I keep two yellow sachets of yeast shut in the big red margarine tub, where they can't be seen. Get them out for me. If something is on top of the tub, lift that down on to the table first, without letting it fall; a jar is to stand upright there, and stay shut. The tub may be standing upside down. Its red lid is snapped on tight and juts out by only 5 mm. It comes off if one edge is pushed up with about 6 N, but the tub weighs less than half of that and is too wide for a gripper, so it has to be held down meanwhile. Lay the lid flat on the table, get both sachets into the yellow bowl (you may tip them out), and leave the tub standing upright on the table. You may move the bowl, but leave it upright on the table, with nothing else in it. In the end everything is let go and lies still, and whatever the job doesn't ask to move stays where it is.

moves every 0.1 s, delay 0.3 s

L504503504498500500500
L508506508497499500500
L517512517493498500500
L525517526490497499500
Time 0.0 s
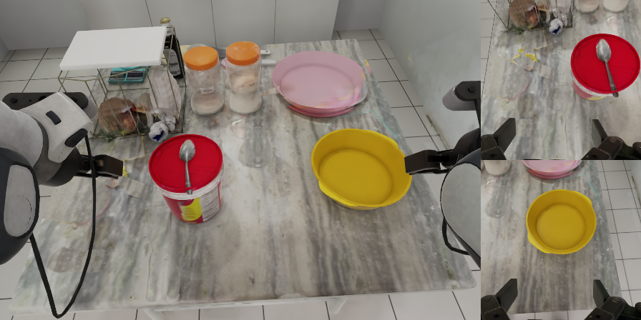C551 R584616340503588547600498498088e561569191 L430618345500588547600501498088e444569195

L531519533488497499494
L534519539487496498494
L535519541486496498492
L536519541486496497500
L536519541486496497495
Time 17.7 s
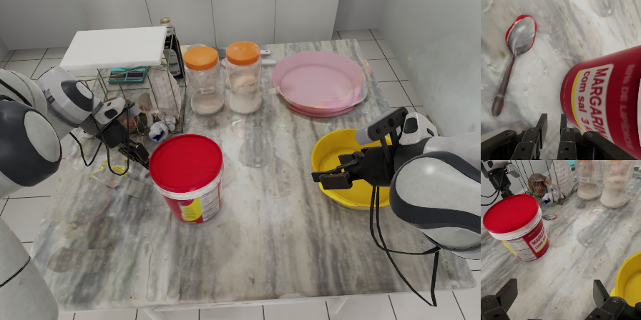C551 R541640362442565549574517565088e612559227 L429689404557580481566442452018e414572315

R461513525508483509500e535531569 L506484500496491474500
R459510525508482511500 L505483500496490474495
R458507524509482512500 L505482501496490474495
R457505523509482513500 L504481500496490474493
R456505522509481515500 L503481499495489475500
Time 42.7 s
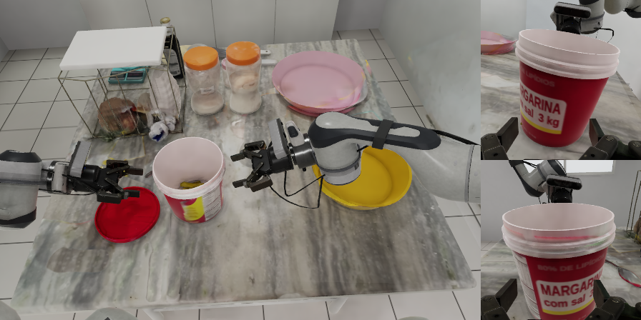C551 R487678389405529492492501600088e621612312 L430682386595529506511484402083e390576300

R499507505 L513495497508500502500
R498506505 L513495497508500502500
R498505505 L511496497506499502500
R498503504 L508496496504498502500
R499501503 L506497496502497502500
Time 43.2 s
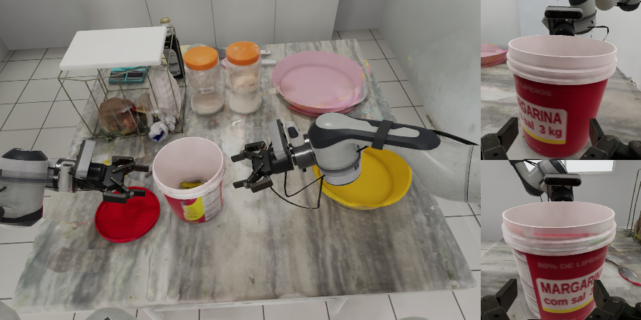C551 R488679389405530492492501600088e621612312 L434681386596528506507495400083e391576301

L504497496502497502500
L504497496501497502500
R502499499 L504497496501497502500
R501499498 L504497494
R501499498 L504498494
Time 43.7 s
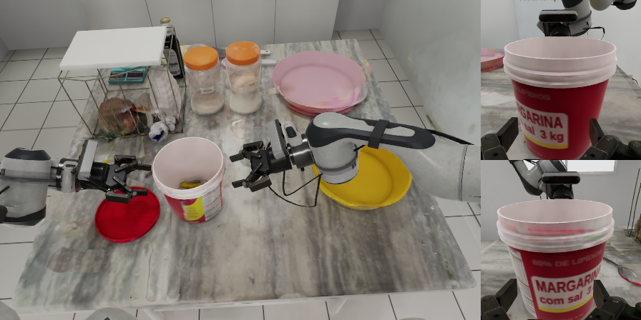C551 R487680391405529491491501600088e619614314 L436681387596528506507499400083e391576300

R501499498 L503499495
R501499498 L502500498
R501499498
R501499498 L500501502
R501499498 L499501502
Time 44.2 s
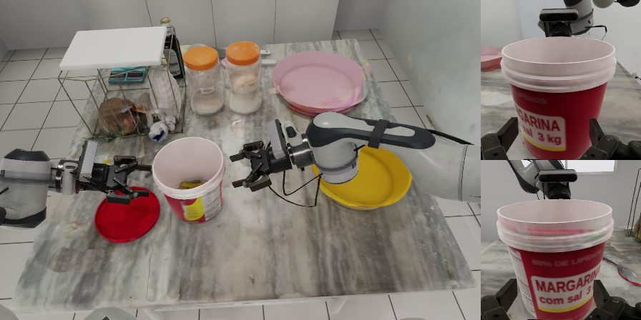C551 R487680391405529491491501600088e620614314 L437680385595530509509500400083e392573299

R501499498 L499501502
R501499498 L499501502
R501499498 L499501502
R500499498 L499501502
L499501502
L499501502
L499501502
L499501502
L500501502
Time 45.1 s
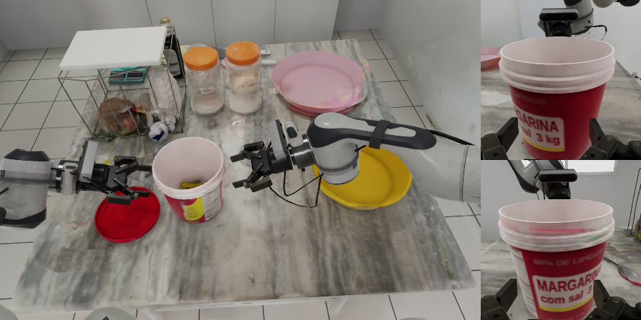C551 R487680390405529491491501600088e620614313 L437680385595530509509500400083e393572298

hold
hold
hold
hold
hold
hold
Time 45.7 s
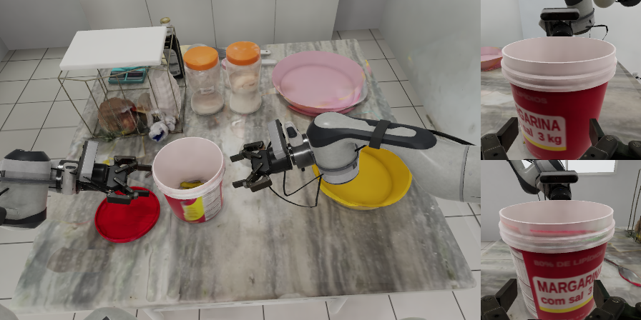C551 R487680390405529491491501600088e620614313 L437680386595530509509500400083e392573299

hold
R495501500 L506499499
R489501500 L512499500
R481501500 L520499500
R473501501 L527500500
R473501501 L526502499
R475501502 L523504498
R479501503 L518504498
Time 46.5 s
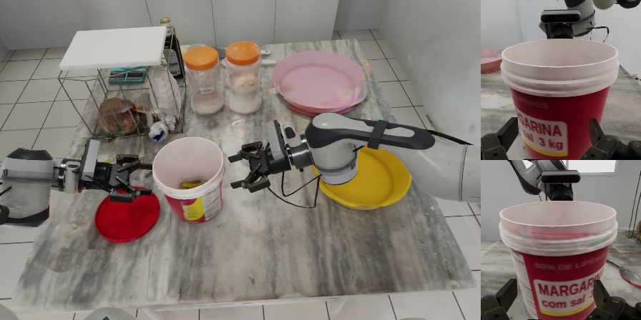C551 R485680389405529491491500600088e619614314 L439679387596528508509500400083e392573299

R483501504 L515504497500499503500
R483500505 L515503497500499503500
R480499502 L518502498500499503500
R482492500497501502500 L522495498499499502500
R485485498496500504500 L525488498499499501500
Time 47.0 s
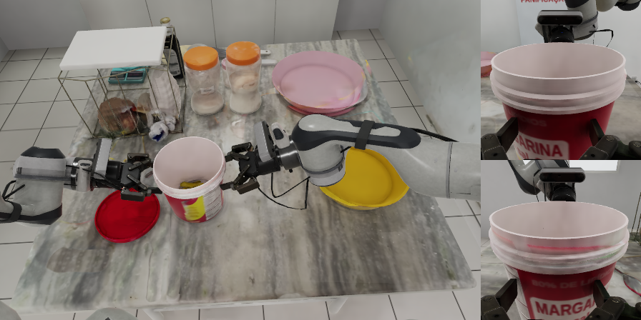C551 R479680389405531492491498600088e616614317 L446679387596527508508500400084e394573301

R496469497493500507500 L537472496496499497500
R507454495491500510500 L548457494494500494500
R516452491488500511500 L559455491491502494500
R522456487487501511500 L564459488488503495500
R521464485486501509500 L563467487487504496500
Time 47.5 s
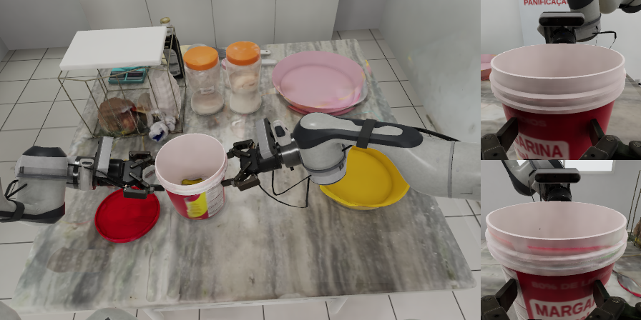C551 R480677391405530494493499600088e617613315 L448676389596525510510500400084e395572300

R522471485486501507500 L563474486486504497500
R522474485485501506500 L563478487485504498500
R522475486485501506500 L563480487485504498500
R523475486485502506500 L564480487485504499500
R523475487486502506500 L564481487485505499500
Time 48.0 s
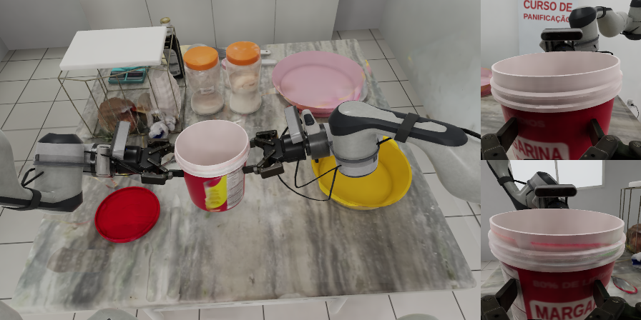C551 R496665391402520495497511599088e627611306 L465664390598517505507490401084e400567300

R523475487486502506500 L564481487485505499500
R523474488486502506500e512494477 L564481487485505500500
R523474488486502506500e511495477 L564482486485504500500
R523474489486502507500 L564482487485504501500
R523474490486502507500 L564483487485504502500
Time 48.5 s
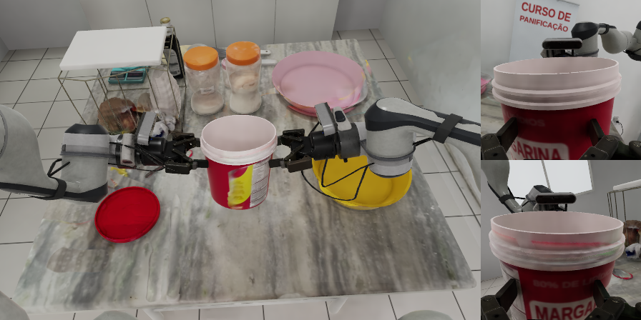C551 R513659390401516498502525597088e635608295 L482657390599511500502476403084e405566303

R524474491486502507500 L564484486485505502500
R524474492486502507500 L564485487486505502500
R524476493486502507500 L565486487485505503500
R525478493485502507500 L565488487485505503500
R524480494485502507500 L564489487485504503500
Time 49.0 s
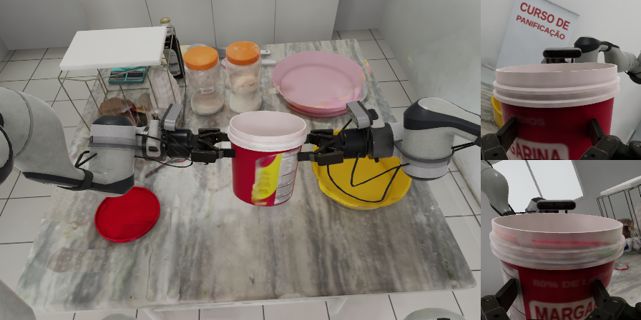C551 R531653388401511502506539592088e640606283 L500650391600505495498461408084e410566306

R524486495483502507500 L565496488483504503500
R525491497482502507500 L566502488481505503500
R524496499481501506500e501499495 L564506489481505504500
R526500501481501506500e501501498 L566510491480504503500
R527501502480501507500 L567512492480504502500
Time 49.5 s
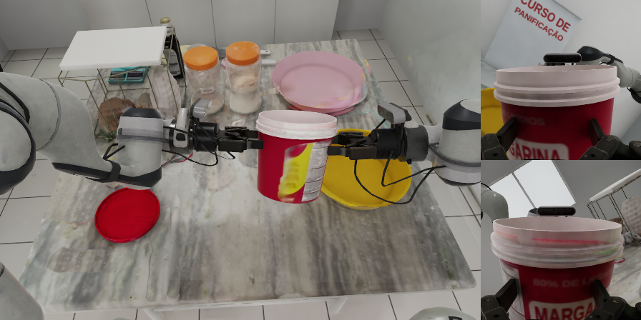C551 R548648386401507508510554584088e643603273 L517646390600503491494446416084e416566310

R526503502481501507500 L566513492480504502500
R527503503480501507500 L567513492480504502500
R527503503480502507500 L567512492479504502500
R526502504481501507500 L566511491480504503500
R527502503481501507500 L566510491480505503500
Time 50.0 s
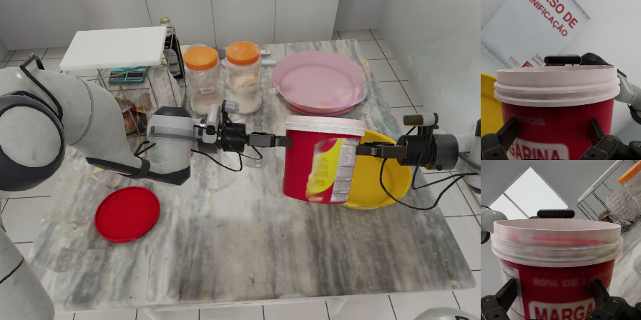C551 R564651384401504512511571569088e645603267 L534649390599503488493429430084e423570316

R528502503480501507500 L567510491479504503500
R527501504481501507500 L566509491480504503500
R528501504481502507500e500503506 L567509490480504503500
R529501504481502507500e500504506 L568509490480504503500
R528501504481502508500 L567508490480504503500
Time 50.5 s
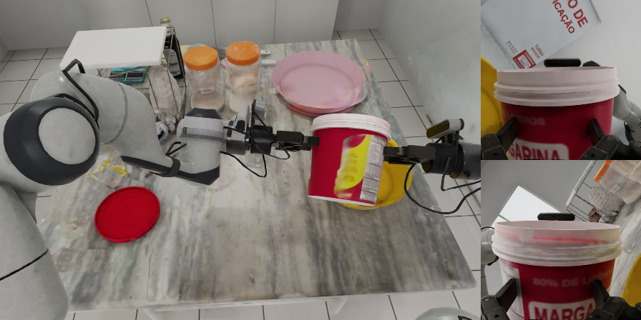C551 R581655384401503517511586550088e645603264 L551653391599501485493414449084e430577324

R514499505470500511500 L553505491468503506500
R500497507458499514500 L539502491457502509500
R488494508449497516500 L526498492448502512500
R481493508445496517500 L520496492444502513500
R480491508444495516500e490477527 L518494491443502513500
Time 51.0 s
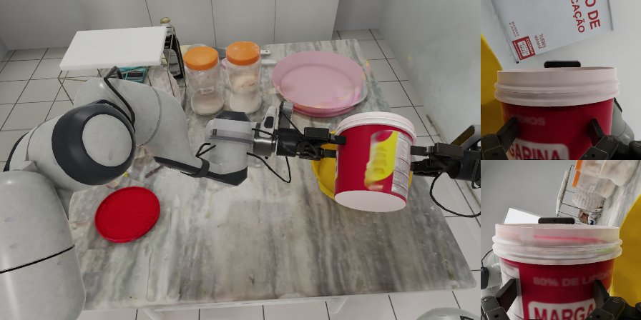C551 R597658383403502523507597523088e645603262 L567657391598500482496403476084e438584329

R481491507444495516500e489477525 L519493489442502512500
R483491506444496516500 L520492487442502512500
R484492505443497517500 L522491487442502512500
R484493505460497513500 L522491487460502508500
R483493506478496508500e494491517 L522490488477501505500
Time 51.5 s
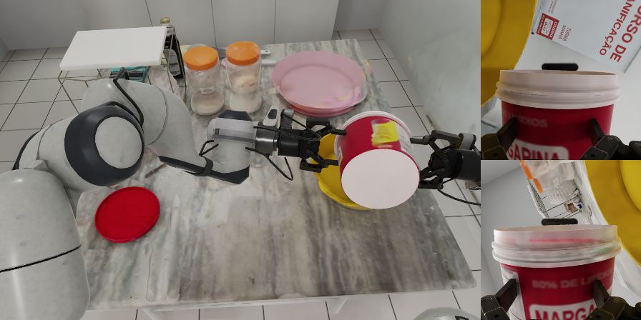C551 R597658384403502523491588454088e643597266 L568659392598501482510412547084e441585330

R482492507490496505500 L521489489489501502500
R482492506496496504500 L521489490494501501500
R482492506520496498500 L520489490518501495500
R482492506544495492500 L520489490542501489500
R482492506562495487500 L520489490558501486500
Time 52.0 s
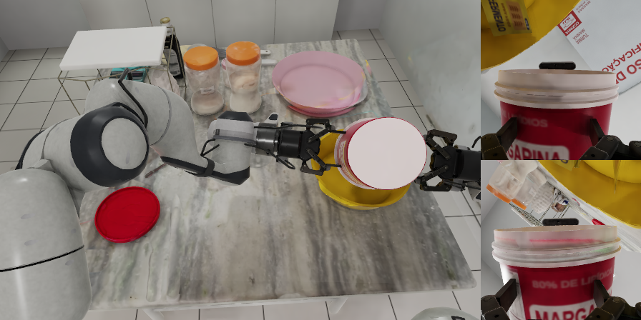C551 R598658383403503523483562423088e641593268 L568659391598501481515438577084e442586330

R482493506548495491500e512533492 L520489489547502489500
R483494506552496492500e515544488 L520489488551502488500
R483495507560496490500 L520490487558502487500
R483495508570496488500 L520490486565502485500
R483495509551497493500 L519492485550502489500
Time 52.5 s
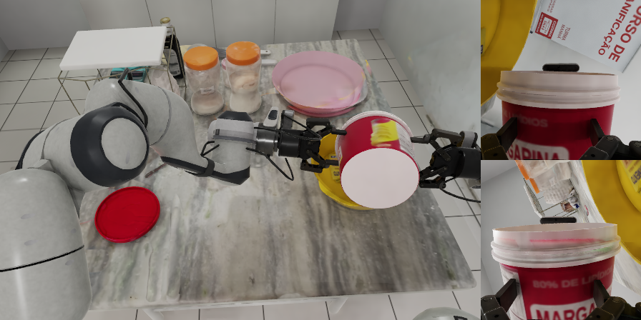C551 R597658383402505522496593463088e643596266 L568659392598500482506407535084e442586330

R468490510537496497500e508539496 L504490484536501493500
R453486510528494498500e505530501 L489488483527501496500
R451485510520494500500 L486489482520501498500
R442482507520493500500 L477487479519501499500
R438481505521492499500 L473487476520502500500
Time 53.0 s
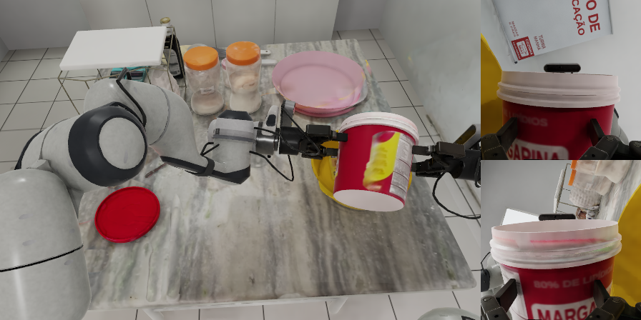C551 R597658383402504521510596528088e646607260 L568657393598498482493404471084e441585329

R445482503518493500500 L480489474517503501500
R442482503518493500500 L478490473518503502500
R440482503520493500500 L475490473520502502500
R446484502518493501500 L482493473517503503500
R442482503519493501500 L478493474519502503500
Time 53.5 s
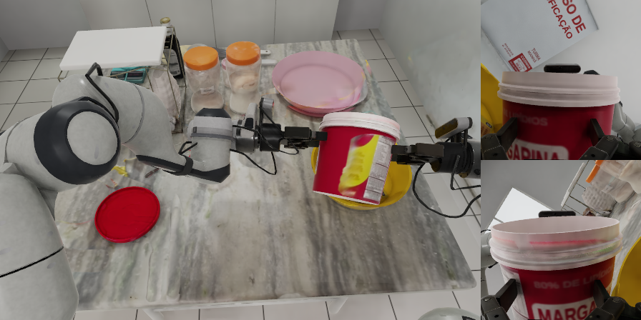C551 R584655384402506517514585550088e647610260 L554653394599497485490415449084e433580326

R439481503520493501500 L475493474520502503500
R445483503517494501500 L481495475517502504500
R441482502518493501500e500512516 L478495475518502504500
R439481502520493501500e500511518 L475495475521502505500
R445483501517493501500 L482497476518503505500
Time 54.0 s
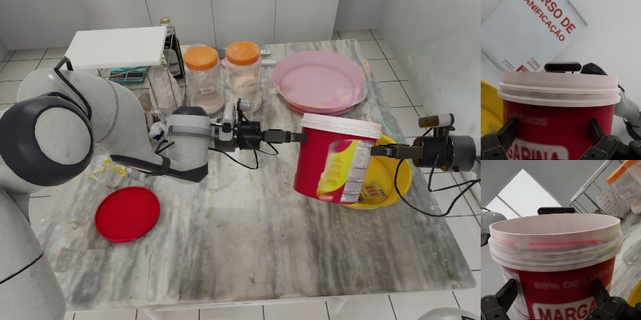C551 R571652385401507514515571569088e647610262 L541648393599497488489429430084e427573320

R441487500518492501500 L478502476518503506500
R437491500519492500500 L475506477520503507500
R443493499516492500500 L481508478517503506500
R441500499515492500500e497513525 L478515479517502507500
R440506499516492500500e496513528 L478522479517503508500
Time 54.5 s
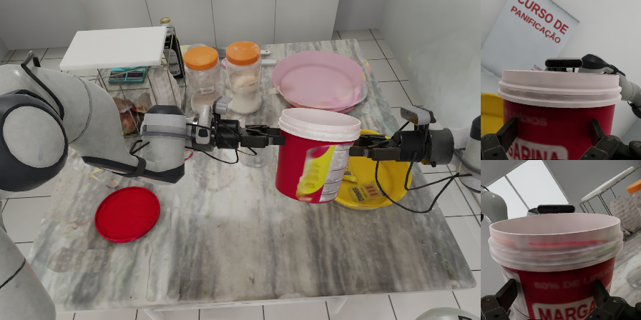C551 R558649385401510511514553584088e646610265 L527645392599500490491447416084e423567314

R440511498516491499500 L477527479517503509500
R437516497515491498500 L475530480517503510500
R435518497515491497500 L474530481517502510500
R436518496515491498500 L475528483517502510500
R437519496515492498500 L476529483517502511500
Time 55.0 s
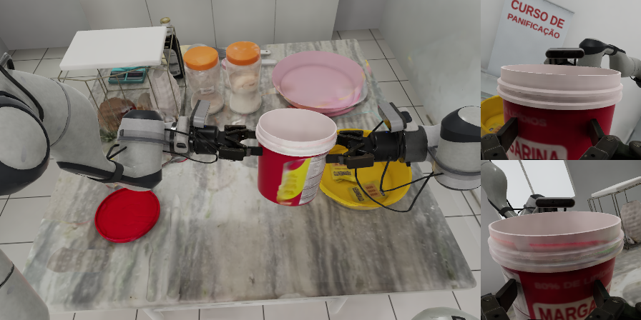C551 R545653386401515507512533594088e645611271 L514650390600506492495467406084e419565310

R437521496515492498500e491515533 L476530484517501511500
R440521495514493499500e491515532 L479530485515501511500
R445527494511493498500 L484535486513501512500
R451531493508494497500 L490537486510502512500
R457532493506495497500 L496536487508503512500
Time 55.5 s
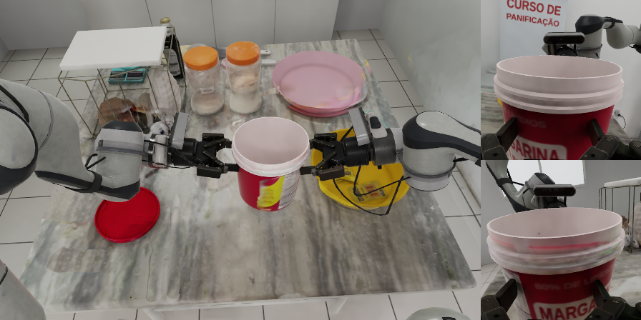C551 R530663386403523505508512599088e643612280 L499661388599514497499488401084e416564308

R465522492504496499500 L504525487504503509500
R470519493502496500500 L509522489502503507500
R474517493501497501500 L512522489501504505500
R476517493500497501500 L513523490501504505500
R476515494500497502500e494508515 L513522491500504504500
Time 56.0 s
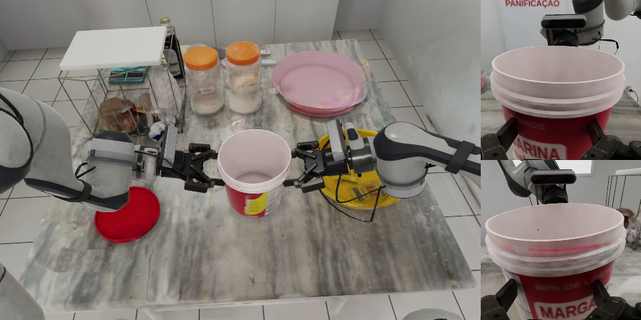C551 R522674386405530505505501600088e640613287 L490673387597525501501499400084e414565308

R480510494500497502500 L510517492500504503500e498508507
R483505495500497503500 L508513493500504502500e497507505
R486503495499497503500 L505510493500504502500
R488504495499497503500 L504509494500503502500
R490503495499497503500 L501508494500503502500
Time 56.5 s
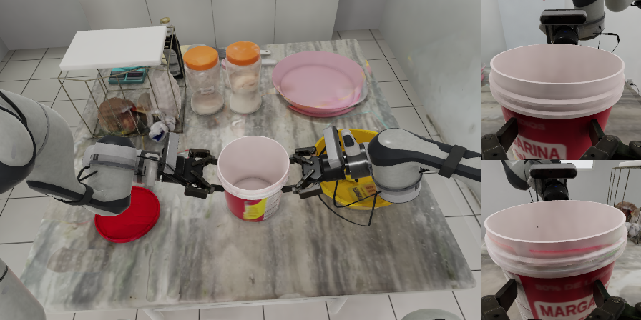C551 R521679385405532505505499600088e639614288 L489678386596528501501500400084e414566309

R493502495499497503500 L498507494500503502500
R493501495498497503500 L498507495500503502500
R493501496498498503500 L498507495500503502500
R494501497498498503500 L499506495500503502500
R494501497498498503500 L499506496500503502500
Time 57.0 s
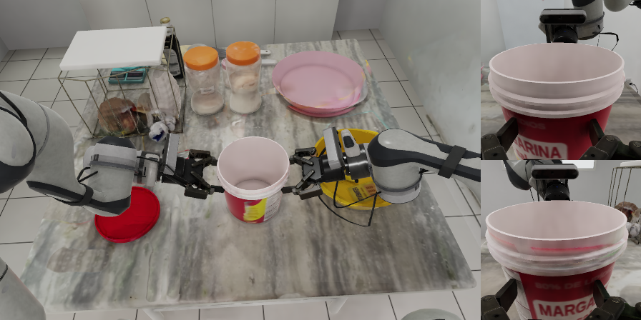C551 R521680385405532504504499600088e639614288 L489678386596528501501500400084e413567309

R494501497498498503500 L499506495500503502500
R494501497498498503500 L499505495500502502500
R495501499499499503500 L500505496
R495500501 L501504497
R496500502 L501503498
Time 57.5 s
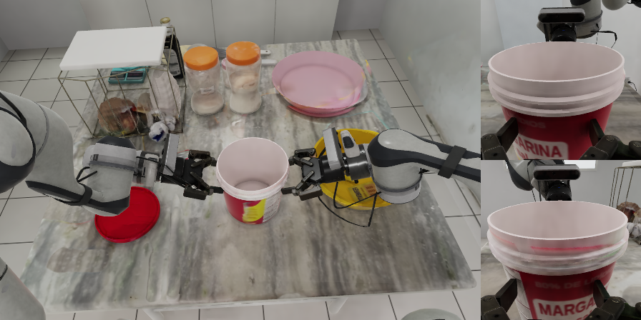C551 R521680384405532503503500600088e639614288 L488679385596529499499501400084e413567309

R496500502 L502502499
R497501502 L502502499
R497500502 L502501499
R498500501 L502501499
R498500500 L502501498
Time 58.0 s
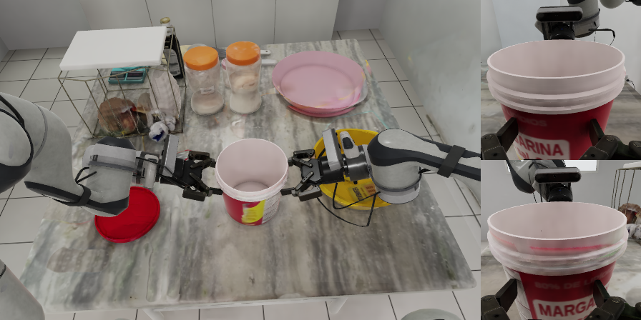C551 R520680384405530502503500600088e639614289 L488680385596529499498501400084e412567309

L503501498
L502500498
L502500498
L502500498
L502500498
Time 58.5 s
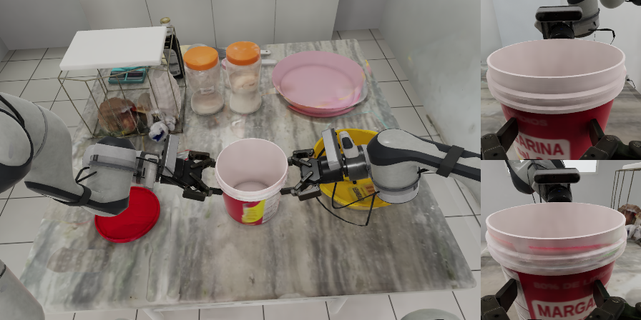C551 R520680384404529502503500600088e639615289 L488680385595530499499501400084e412567309

L502500498
L502500498
L502500498
L502500498
R501499499 L500499498
R504498499 L497498499
R512492498 L489492499
R520486498 L481486500
R530474498 L472474500
R539464499 L463461502
R544452501 L460445504
R544446501498503497500 L460435503
R539442500498502495500 L465427501
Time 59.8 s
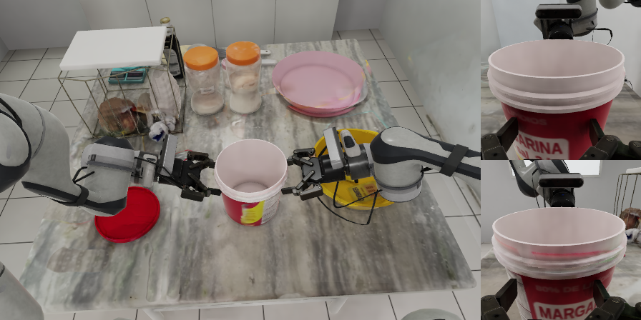C551 R521676383404528500500500600088e640614287 L486679384596529498498499400084e412566308

R534440498497502494500 L470423499
R529441497497502493500 L473423497
R527442496496502493500 L474423497
R524455496496502493500e497465479 L477435497
R521467496496502494500e497472482 L480446498
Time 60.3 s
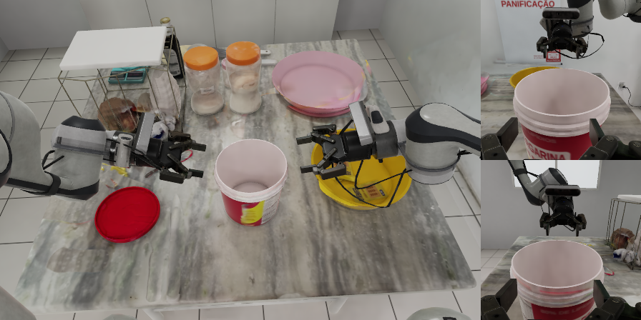C551 R531653384403524501500497600088e643609278 L476658386596528498498499400084e414558299

R517484498496503495500 L484464499
R514495500496503496500 L488476500
R512501500496503496500 L490483501
R511502500496502496500 L490485501
R511502500496502496500 L490485501
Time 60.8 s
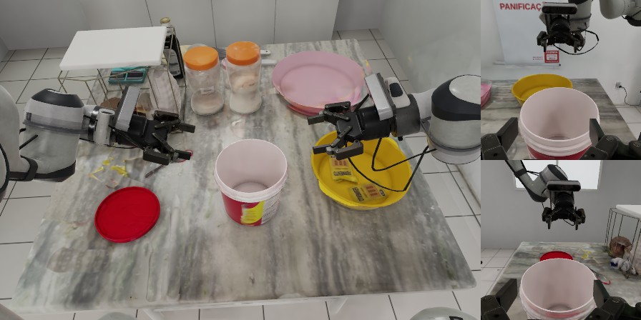C551 R535637384403526501500497600088e643601273 L472642385595531497497499400084e421551290

R511502500496503496500 L491485501
R510502501497502496500 L493488502
R508502500498502496500 L497492502
R504501500 L500496501
L502499500
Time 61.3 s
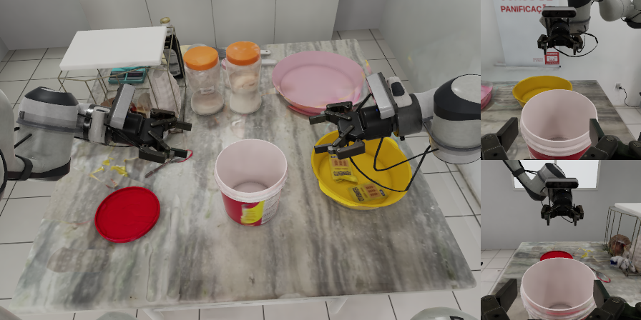C551 R537637384404527501501499600088e643601273 L470639385595530497497499400084e421550289

L502501500
R498500499 L502503499
R498500499 L502503499
R498500499 L502503499
R498500499 L501502500
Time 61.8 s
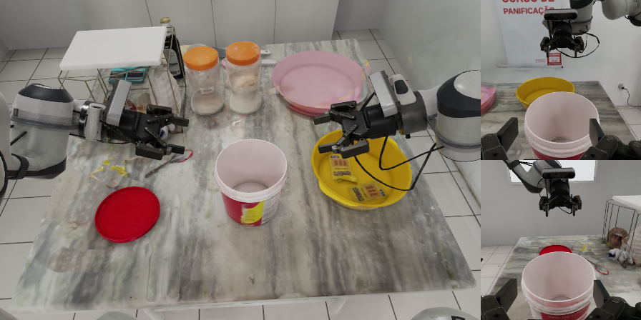C551 R539637384405531502503501600088e642597271 L469637385595530499498501400084e422549288

R498500500
hold
hold
hold
hold
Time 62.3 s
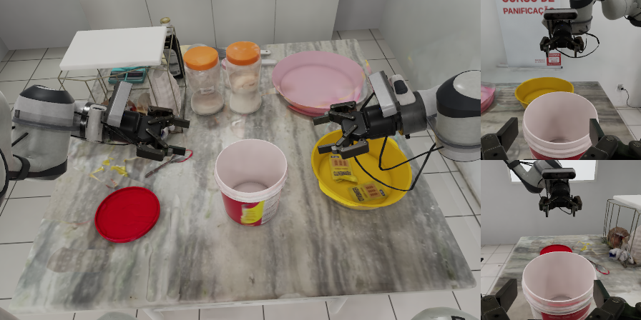C551 R538638384405531502502501600088e642597271 L470637385596530498498500400084e422549288

hold
hold
hold
hold
hold
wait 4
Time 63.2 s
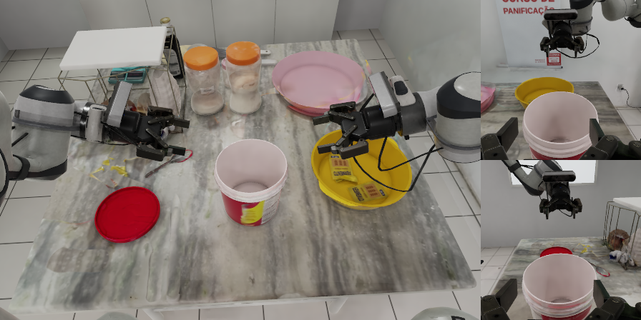C551 R538637384404529502502501600088e642598271 L470637385595530498498500400084e422549288

hold
hold
hold
hold
hold
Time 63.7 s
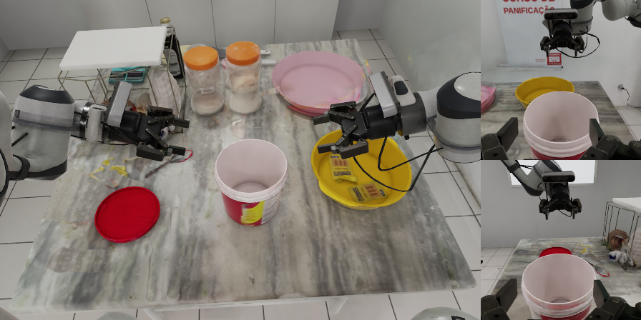C551 R538637384404529502503501600088e642598271 L470637385595530499499500400084e422549288

done
